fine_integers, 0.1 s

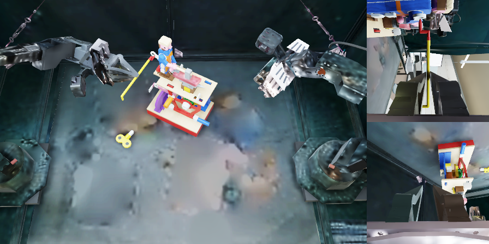R 193 -235 231, 40 48 -78, -78 62 -1, 17. L 177 96 262, -49 -87 2, 1 2 100, 4. Camera -313 -21 961, 45 -1 -89, -1 -100 1
19278,-23537,23138,-10884,22494,3658,1716,17700,9647,26191,15149,-3934,-4084,405

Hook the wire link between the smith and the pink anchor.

19286,-23531,23150,-10902,22474,3654,1686,17515,10035,26084,15207,-3802,-3974,0
